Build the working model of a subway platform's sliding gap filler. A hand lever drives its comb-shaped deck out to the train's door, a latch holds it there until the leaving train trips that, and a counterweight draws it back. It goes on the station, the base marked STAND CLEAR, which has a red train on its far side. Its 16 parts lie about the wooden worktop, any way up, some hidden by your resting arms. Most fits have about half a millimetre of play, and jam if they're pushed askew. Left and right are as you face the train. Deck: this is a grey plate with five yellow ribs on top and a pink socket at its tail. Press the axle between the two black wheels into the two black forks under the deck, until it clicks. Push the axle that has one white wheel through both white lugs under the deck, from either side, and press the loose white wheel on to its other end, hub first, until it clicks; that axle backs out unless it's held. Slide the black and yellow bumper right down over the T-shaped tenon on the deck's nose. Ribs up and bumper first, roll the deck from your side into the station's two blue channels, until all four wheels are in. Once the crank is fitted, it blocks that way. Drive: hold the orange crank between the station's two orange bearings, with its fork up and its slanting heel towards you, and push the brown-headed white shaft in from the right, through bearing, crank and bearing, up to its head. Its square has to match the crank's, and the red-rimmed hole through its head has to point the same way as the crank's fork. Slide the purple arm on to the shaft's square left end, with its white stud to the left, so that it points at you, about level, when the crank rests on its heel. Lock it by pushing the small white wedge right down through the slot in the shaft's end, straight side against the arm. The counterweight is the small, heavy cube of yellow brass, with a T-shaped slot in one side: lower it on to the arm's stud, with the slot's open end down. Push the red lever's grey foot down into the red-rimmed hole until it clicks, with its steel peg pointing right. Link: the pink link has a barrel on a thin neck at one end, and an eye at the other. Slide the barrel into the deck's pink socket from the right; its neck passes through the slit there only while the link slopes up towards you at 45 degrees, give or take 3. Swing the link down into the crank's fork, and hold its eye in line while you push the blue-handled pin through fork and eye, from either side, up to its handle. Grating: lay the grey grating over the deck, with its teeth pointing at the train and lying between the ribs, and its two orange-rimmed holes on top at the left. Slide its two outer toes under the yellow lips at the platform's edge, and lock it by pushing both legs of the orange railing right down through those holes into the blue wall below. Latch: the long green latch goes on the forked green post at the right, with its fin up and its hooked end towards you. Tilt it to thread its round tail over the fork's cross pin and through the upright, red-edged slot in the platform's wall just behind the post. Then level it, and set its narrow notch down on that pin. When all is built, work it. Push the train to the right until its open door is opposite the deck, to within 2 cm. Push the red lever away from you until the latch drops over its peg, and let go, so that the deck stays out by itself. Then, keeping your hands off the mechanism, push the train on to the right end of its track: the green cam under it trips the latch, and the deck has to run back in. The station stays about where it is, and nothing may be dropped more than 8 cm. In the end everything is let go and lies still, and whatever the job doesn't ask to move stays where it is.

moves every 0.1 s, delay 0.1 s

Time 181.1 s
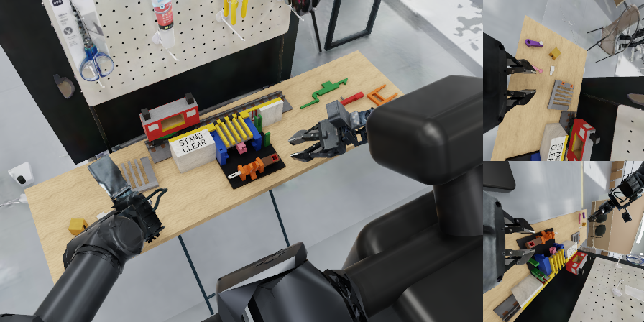C555 R532719416414550503494484599035e642688357 L433719371467583544576496564037e444640269

R501501498495501506500 L479505491496498497500
R501501498496501506500 L478504493496498497500
R499497496494500509500 L475509487493498495500
R500499496493501509500 L468508485493497495500
R500499498496501506500 L480504492496498497500
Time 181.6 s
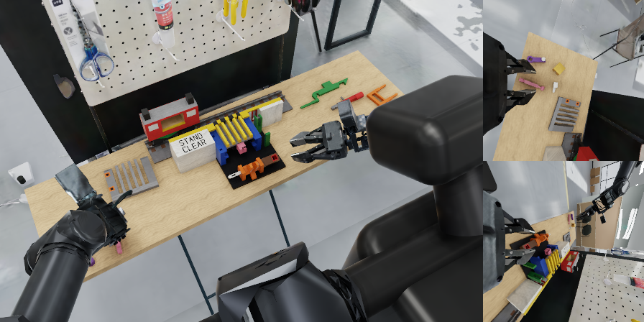C555 R532717414407536499496493600035e641690352 L420724364474591532574498567037e444641272

R500500498496500506500 L483505494496498497500
R500499498496500506500 L484508493496499496500
R500500498496501505500 L482507493496498497500
R500499497497500505500 L486505493496499498500
R500500498497500504500 L490504496497499498500
